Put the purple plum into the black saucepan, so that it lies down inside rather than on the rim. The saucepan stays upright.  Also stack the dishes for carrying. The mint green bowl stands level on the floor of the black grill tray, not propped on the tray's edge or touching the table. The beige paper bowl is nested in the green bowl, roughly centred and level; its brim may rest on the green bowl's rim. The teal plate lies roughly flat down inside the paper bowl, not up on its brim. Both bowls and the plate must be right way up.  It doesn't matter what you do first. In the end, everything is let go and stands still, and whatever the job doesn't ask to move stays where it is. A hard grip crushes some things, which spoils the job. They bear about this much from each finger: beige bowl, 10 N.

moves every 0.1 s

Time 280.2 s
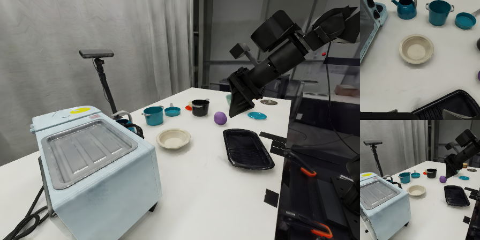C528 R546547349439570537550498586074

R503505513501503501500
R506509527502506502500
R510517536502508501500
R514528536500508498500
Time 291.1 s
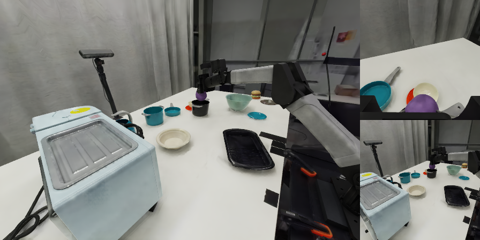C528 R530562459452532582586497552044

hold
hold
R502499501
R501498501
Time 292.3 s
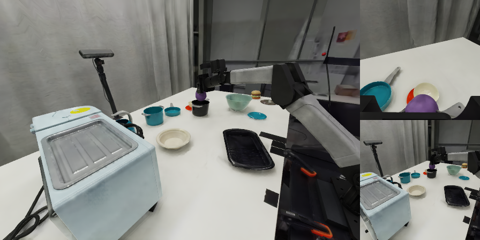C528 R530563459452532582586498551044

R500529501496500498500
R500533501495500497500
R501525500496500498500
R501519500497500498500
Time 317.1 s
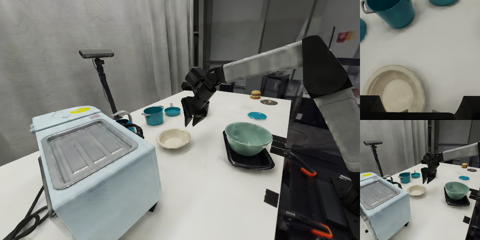C528 R510579384456581538584523549039

R494515502
R494515502
R494513502
R494513501
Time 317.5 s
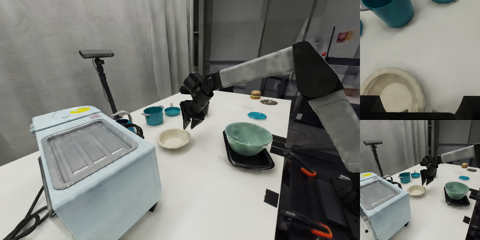C528 R508583386456581538584523549039

R496512499
R497511498
R496510499
R496511499
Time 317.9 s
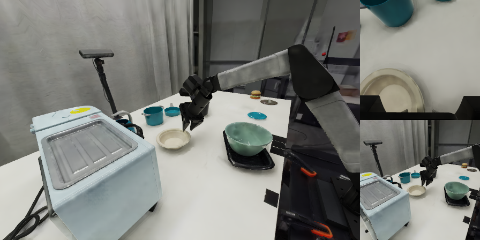C528 R507585386456581538584523549039

R496513499
R496513499
R497511498
R498507498
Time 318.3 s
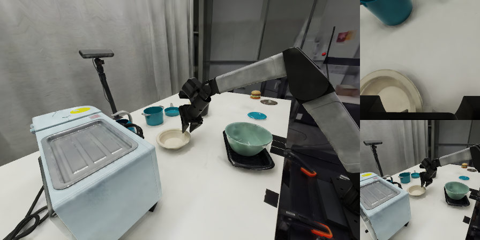C528 R506588387456581538584523548039

R498505497
R499504497
R499504498
R499504498
R499504498
R500505498
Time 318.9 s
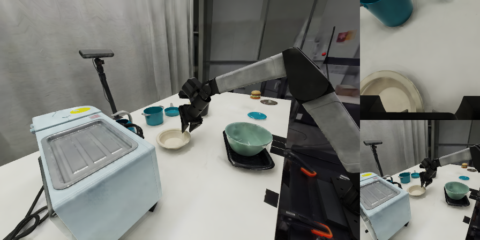C528 R506588387455581539584524549039

R501505497
R502505497
R502506496
R501505497
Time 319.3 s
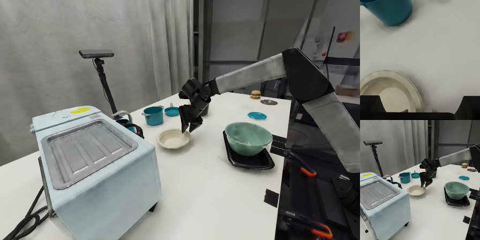C528 R506589387455581539584523548039

R500503497
R499501498
hold
hold
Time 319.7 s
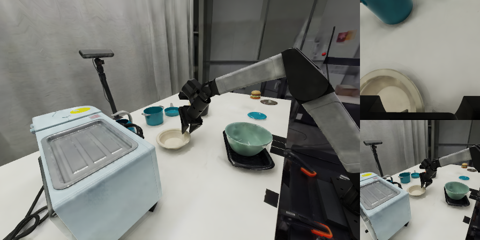C528 R506589386455581538584523549039

hold
hold
hold
R501500500500501500472
R501500500500501500473
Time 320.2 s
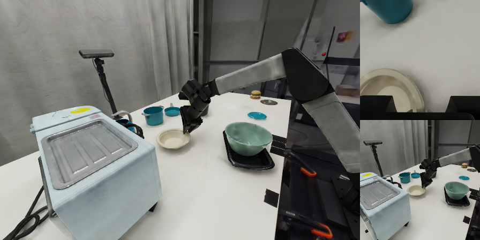C528 R506589386456581538584523549018

R501500500500500500487
R501499501
hold
hold
R504486500
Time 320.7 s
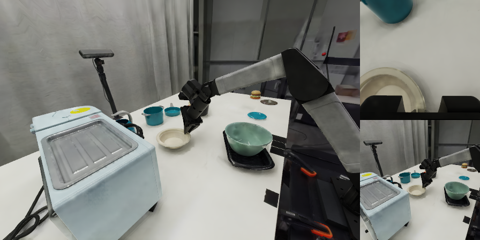C528 R506590386456581538584523549013

R508474499
R513455498
R516435499
R511422503505500506500
